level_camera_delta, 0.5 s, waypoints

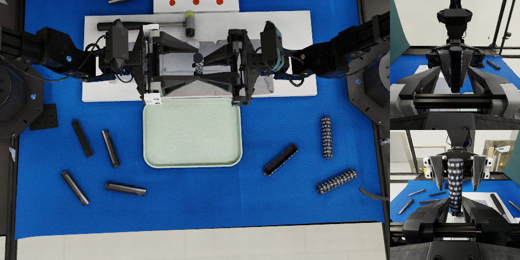R 10 752 267, -100 1 -5, -5 1 100, 19. L -9 724 270, 100 1 4, 4 -1 -100, 50. Camera 925, 0 98 19, 100 0 0

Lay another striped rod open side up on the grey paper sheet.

R492501501500500500487 L501496500501501499501
